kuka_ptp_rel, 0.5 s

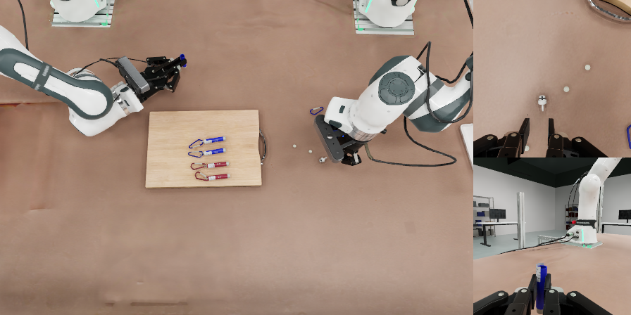R joints -34 61 50 -129 36 119 -147, 257 -147 87, -64 77 -1, 77 64 -1, 13. L joints 32 35 -53 -123 39 142 20, 529 300 61, 2 -10 -99, -93 -37 2, 26. Camera 872 23 1030, -32 0 -95, -1 100 0

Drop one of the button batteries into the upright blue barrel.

R: PTP_REL {A1 -0.91, A2 1.14, A3 0.65, A4 -0.11, A5 -1.12, A6 0.70, A7 0.72}
R: GRIP(0.2)
L: PTP_REL {A1 -2.60, A2 -1.35, A3 6.69, A4 -2.45, A5 -0.67, A6 5.99, A7 -7.26}
L: GRIP(25.1)
